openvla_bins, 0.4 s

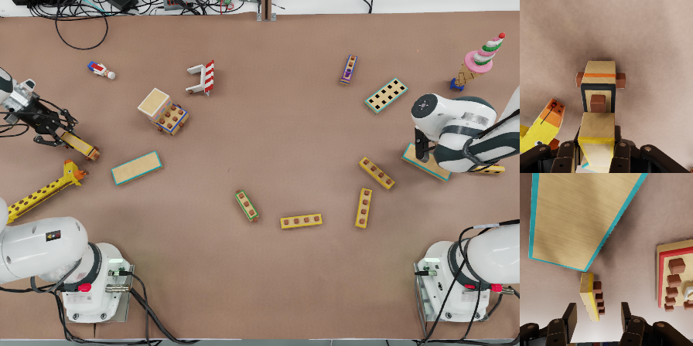R 663 -54 1055, 71 33 62, 12 -93 35, 52. L -619 -105 1091, 44 54 72, 49 -81 31, 32. Camera 1038, -1 -35 -94

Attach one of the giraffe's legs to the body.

129 131 128 128 128 128 146 128 128 128 128 128 128 1
